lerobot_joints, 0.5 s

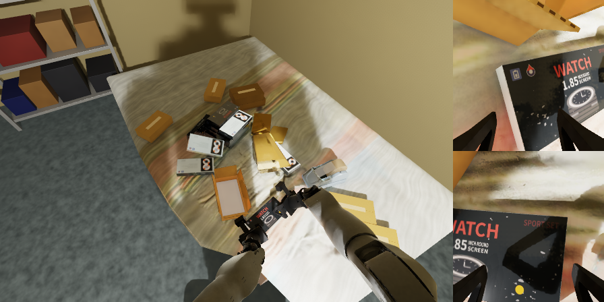R joints -27 -14 31 28 3 -13 44, 589 -190 48, 18 47 -86, 73 -66 -21, 77. L joints 3 1 -39 -56 63 -6 -24, 475 -61 50, 65 -14 -75, 37 -80 47, 55. Torso joints -275. Base. Camera 159 58 1045, 60 0 -80, 0 -100 0
{"right_j1.pos": -26.6, "right_j2.pos": -14.2, "right_j3.pos": 30.9, "right_j4.pos": 28.3, "right_j5.pos": 3.4, "right_j6.pos": -13.4, "right_j7.pos": 44.2, "right_grip.pos": 86, "left_j1.pos": 2.7, "left_j2.pos": 0.5, "left_j3.pos": -39.0, "left_j4.pos": -55.9, "left_j5.pos": 62.9, "left_j6.pos": -5.9, "left_j7.pos": -24.4, "left_grip.pos": 62, "t1.pos": -275.0, "forward.pos": 0.0, "left.pos": 0.0, "turn_left.pos": 0.0}

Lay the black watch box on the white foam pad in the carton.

{"right_j1.pos": -29.0, "right_j2.pos": -11.6, "right_j3.pos": 31.2, "right_j4.pos": 22.3, "right_j5.pos": 3.7, "right_j6.pos": -9.2, "right_j7.pos": 43.0, "right_grip.pos": 87, "left_j1.pos": 5.9, "left_j2.pos": -0.4, "left_j3.pos": -41.5, "left_j4.pos": -50.2, "left_j5.pos": 65.9, "left_j6.pos": -8.4, "left_j7.pos": -22.2, "left_grip.pos": 63, "t1.pos": -275.0, "forward.pos": 0.0, "left.pos": 0.0, "turn_left.pos": 0.0}
